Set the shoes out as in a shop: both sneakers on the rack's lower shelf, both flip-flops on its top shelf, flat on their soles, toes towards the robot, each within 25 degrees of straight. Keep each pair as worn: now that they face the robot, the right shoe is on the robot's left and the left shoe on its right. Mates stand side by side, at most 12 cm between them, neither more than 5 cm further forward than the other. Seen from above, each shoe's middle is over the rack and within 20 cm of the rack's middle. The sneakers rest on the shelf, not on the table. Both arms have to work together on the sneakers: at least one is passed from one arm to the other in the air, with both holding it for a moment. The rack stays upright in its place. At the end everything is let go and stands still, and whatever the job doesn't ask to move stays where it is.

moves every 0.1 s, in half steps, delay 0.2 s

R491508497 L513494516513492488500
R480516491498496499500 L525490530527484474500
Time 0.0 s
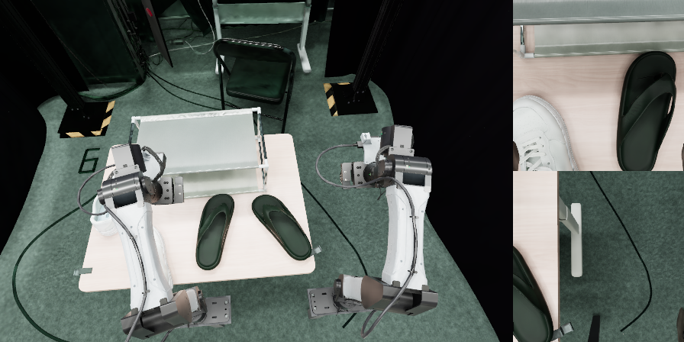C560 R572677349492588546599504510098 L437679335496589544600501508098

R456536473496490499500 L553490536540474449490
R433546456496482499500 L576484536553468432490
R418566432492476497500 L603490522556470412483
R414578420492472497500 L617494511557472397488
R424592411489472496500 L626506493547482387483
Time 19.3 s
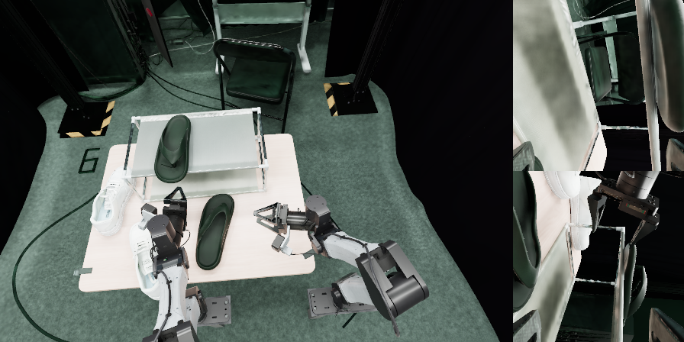C560 R498710330402515515484401495065 L440711349496534594521409534081

L546574408410564567506
L541568383410572565510
L542560362410578561507
L535540345414586556500
L531524334415590552500
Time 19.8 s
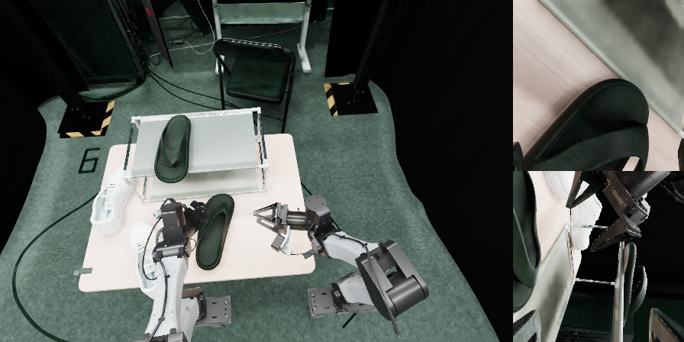C560 R498710330402515515484401495065 L451725337504575565568450554095

L523506332420592543500
L517496330422594538500
L511486348432582528500
L507480369442572524500
L505480406458552515500
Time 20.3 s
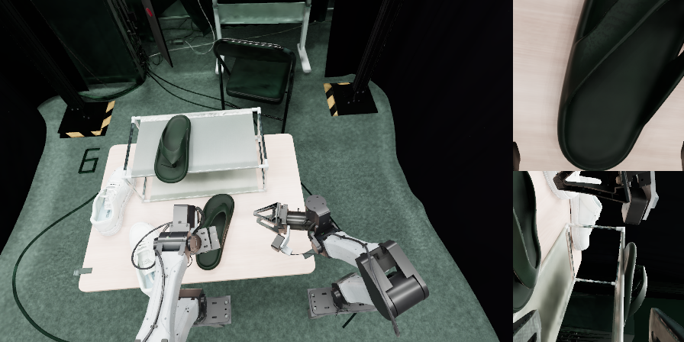C560 R498710330402515515484401495065 L457727311504597525598491519097

L501480432471534509500
L499486457481518506500
L498488470488510504500
L500490477490506503500
L499488480493504502500
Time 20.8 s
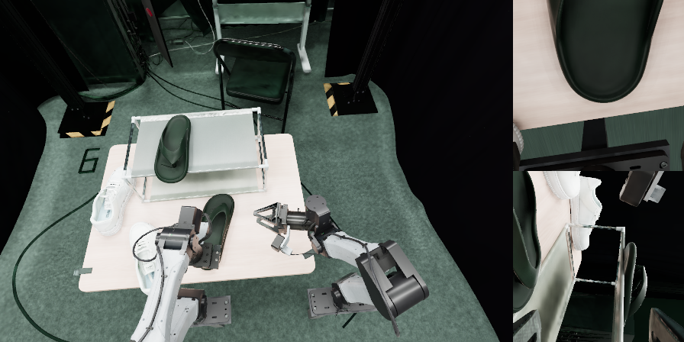C560 R498710330402515515484401495065 L458725299500600507600500493097

L500488483493504502500
L499488485493502502500
L500490487
L500496489
L501500492
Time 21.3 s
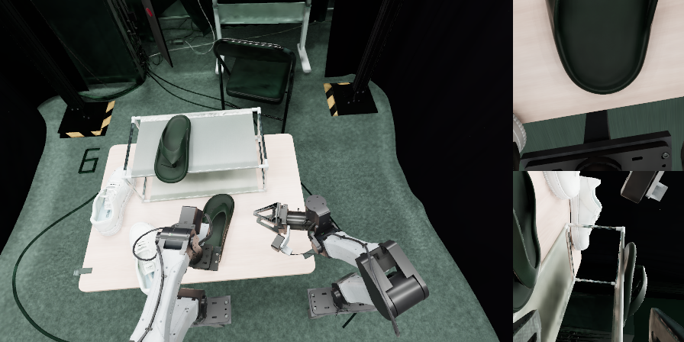C560 R498710330402515515484401495065 L458724297500600504600501491097

hold
hold
hold
hold
L500512517511500500500
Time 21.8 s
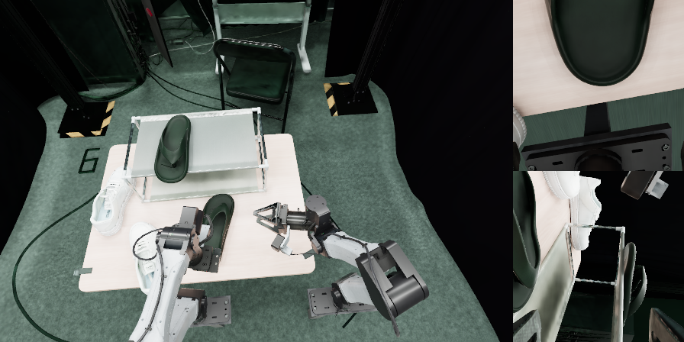C560 R498710330402515515484401495065 L458724296499600502600501490097

L502524530518500498500
L502556530522498497500
L499584525522498497500
L499598519516500497500
L502596524511500498500
L505578538503502499500
L508566548494502500500
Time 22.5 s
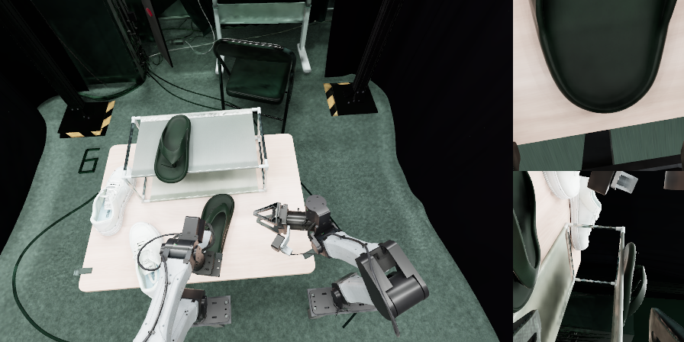C560 R498710330402515515484401495065 L458737297500600509600501490097

L511548553489504500500
L511536551489504500500
L510516548
L508504543504502499500
L505500527
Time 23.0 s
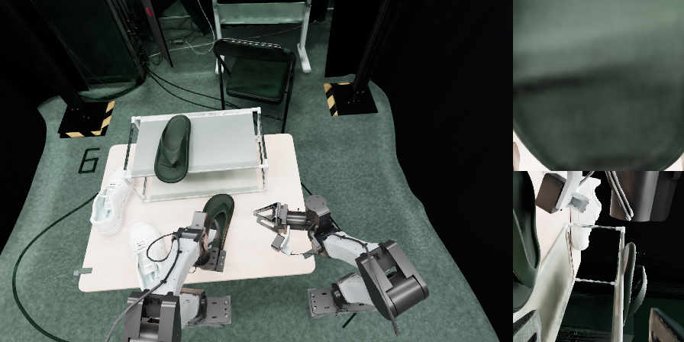C560 R498710330402515515484401495065 L458748301499600496599501489097

L503502514
L501502509
L500502506
L501502504
L501502504
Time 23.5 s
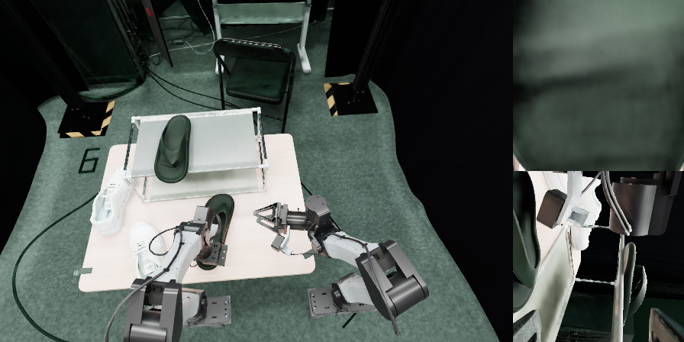C560 R498710330402515515484401495065 L459748305499600498599501488097

L501502504
hold
L499500502500500500464
L500500500500500500464
L500500500500500500473
L500500500500500500475
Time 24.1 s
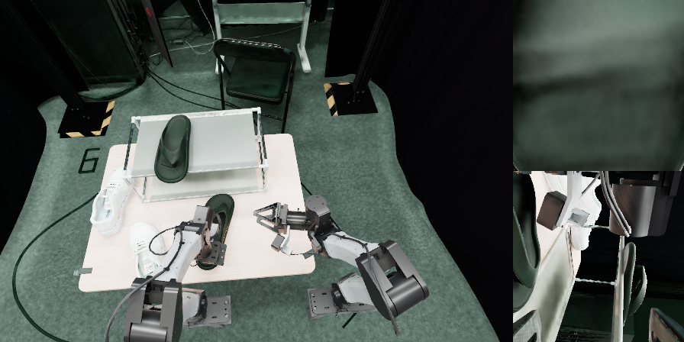C560 R498710330402515515484401495065 L459749306499600498599501488088

L500500500500500500475
L500500500500500500476
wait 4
L502492488498504499490
L503484475496506499490
L507466464500526500490
L509452458502542501490
L501438473504572501490
L492432486499592502490
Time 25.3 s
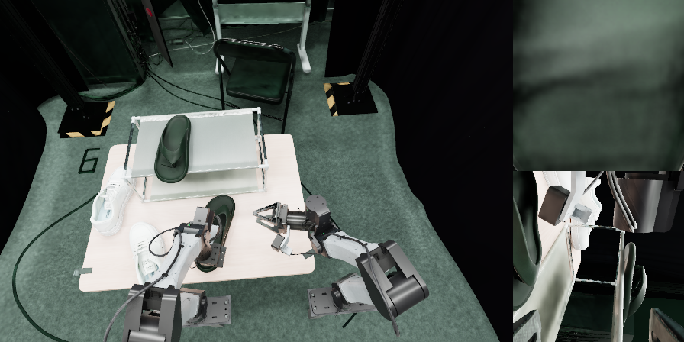C560 R498710330402515515484401495065 L460746303499600499599501483087

L470426519495608502490
L451422540491614501490
L425420560491614501490
L411418568494616500490
L406422564496614499490
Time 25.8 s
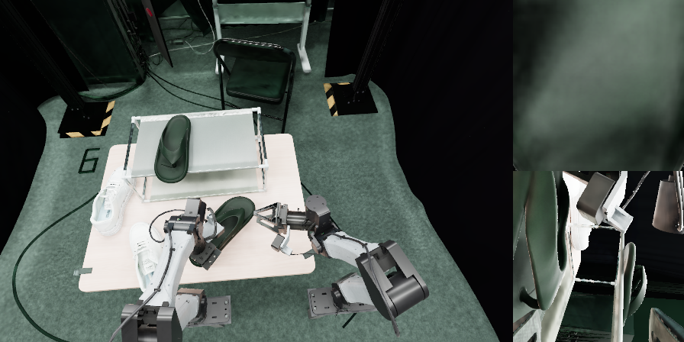C560 R498710330402515515484401495065 L453732307497600500578502437087

L407424557499612497490
L425438543497598497490
L442450532497584497490
L469470514498560495490
L486482503496540494490
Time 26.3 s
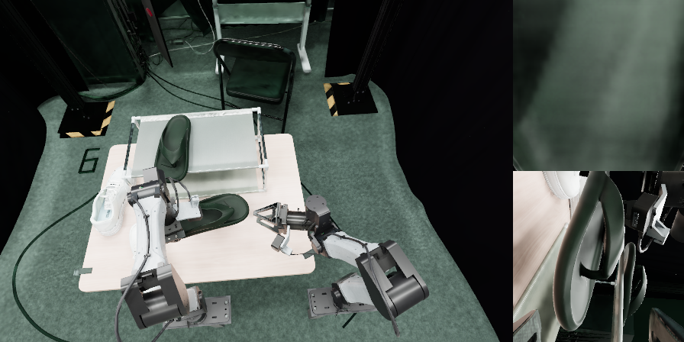C560 R498710330402515515484401495065 L431717323495600504532505406087

L502492494496524492490
L507496492496514492490
L510498491496508492490
L510498491496504492490
L510498491498502493490
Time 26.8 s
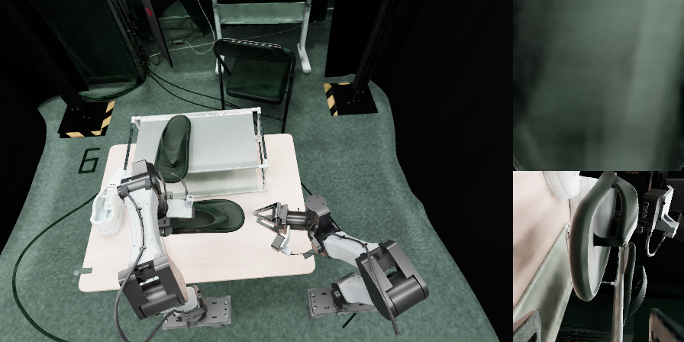C560 R498710330402515515484401495065 L426714326495600504513505401086

L509498493499502491490
L508498495498502493490
L508496496500502494490
L507498498
L506500500
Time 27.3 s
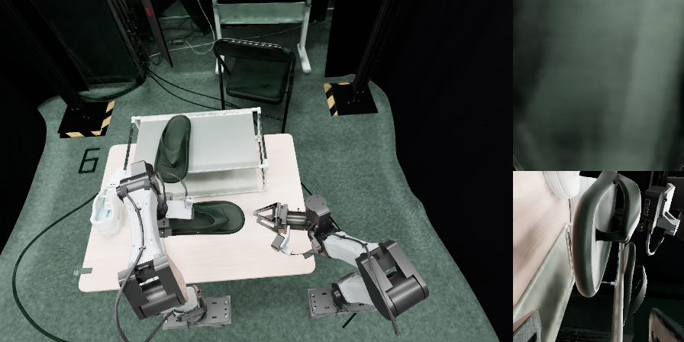C560 R498710330402515515484401495065 L427714325497600503511503401086

hold
hold
hold
hold
hold
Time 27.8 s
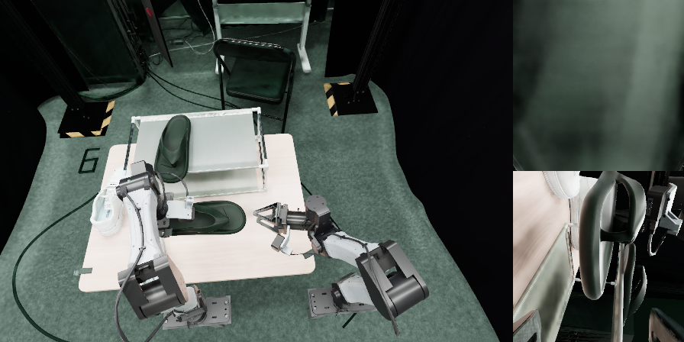C560 R498710330402515515484401495065 L427714325499600503511503401086

R487496506501496504500
R475492510502492507500
R450500514498486506500
R433506510496480505500
R428508504497478503500
R433508497495480502500
R454500492497484503500
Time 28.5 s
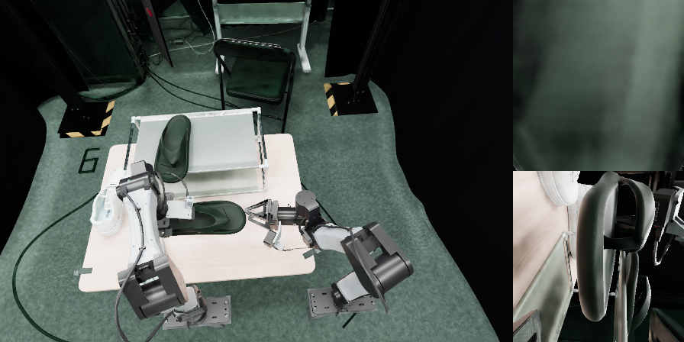C560 R489711333401514508486401495065 L427714325499600503511503401086

R469498491497488501500
R488498493497494501500
R496500494
R500504494
R499506496
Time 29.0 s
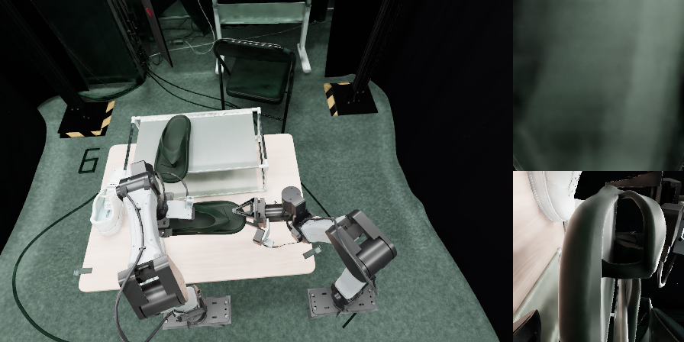C560 R481711333401513501487401494065 L427714325499600503511503401086

R499506496
R500506494
R502502494496498501460
R501500496497498501460
R501502496498498499460
R501504498500498500474
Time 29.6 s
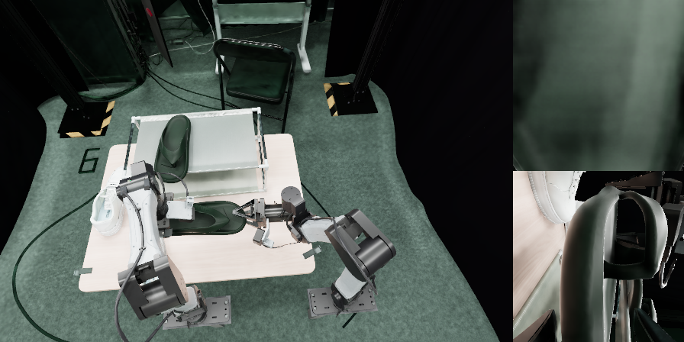C560 R481712332401513500487401495036 L428714325499600503511503401086

R501502498500500500483
R501502498496500499485
R503502499496500499486
R503502499496500499486
hold
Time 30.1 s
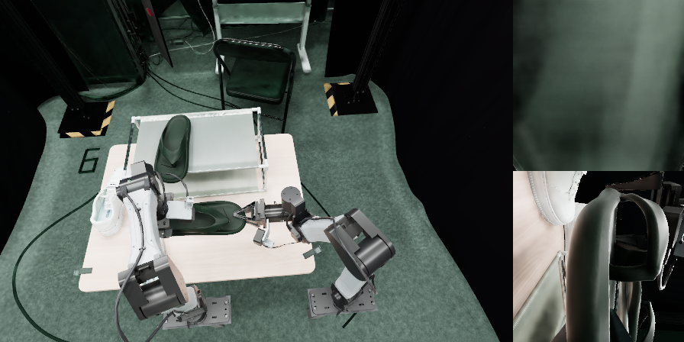C560 R481712332401513499488401494015 L428714325499600503511503401086

hold
L499500502500500500514
L499500502500500500513
L499500502500500500511
R500494500
R499490502509500503490
R499488502509500503490
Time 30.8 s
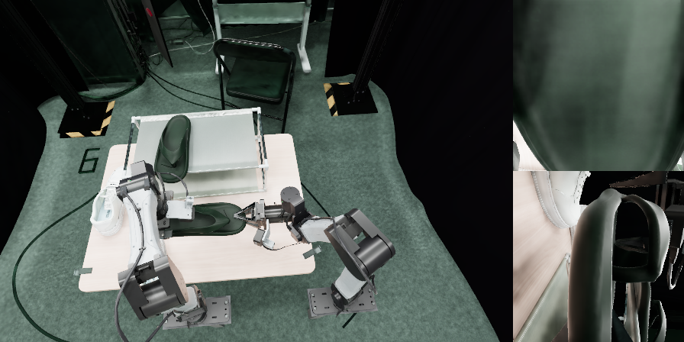C560 R481714332401515498485401500014 L427714325498600504511504401097

R499488502509500503490 L500488494
R499488502509500503490 L502478490500498500500
R499488502509500503490 L483454488506488506500
R499488502509500503490 L466434488511476510500
R499490502507500505490 L429428491517450512500
R499492502 L400436495519428513500
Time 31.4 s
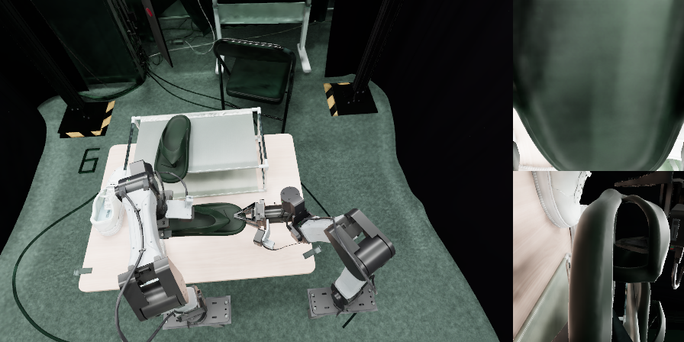C560 R481713332401514498486401498014 L427711325498600505513506401097

R495502515496518494490 L374466501518404504500
R490514526486536486490 L361490509518392496500
R484516526478558477490 L350518520520384486500
R484520522472574473490 L347530529526382482500
R489512502472584471490 L342534532531384479500
